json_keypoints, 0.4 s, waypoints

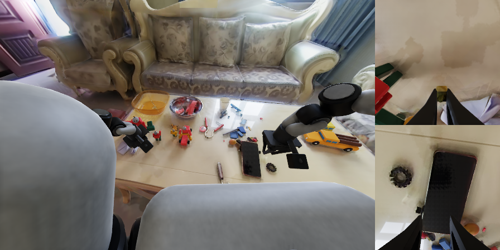R 310 -267 128, 0 1 -100, 7 100 1, 29. L 417 269 45, 14 -15 -98, -69 69 -21, 9. Base. Camera 65 61 538, 70 -2 -72, -2 -100 0
{"right": {"points": [310.0, -267.8, 248.2, 308.5, -291.2, 128.0, 311.8, -242.4, 128.4]}, "left": {"points": [399.9, 286.9, 162.3, 406.9, 279.1, 41.9, 427.3, 258.8, 48.0]}, "base": [0.0, 0.0, 0.000]}

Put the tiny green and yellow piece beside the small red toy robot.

{"right": {"points": [309.9, -267.7, 248.0, 308.4, -291.4, 127.8, 311.9, -241.9, 128.2]}, "left": {"points": [405.8, 278.6, 148.9, 416.0, 266.7, 29.5, 429.8, 252.8, 33.7]}}
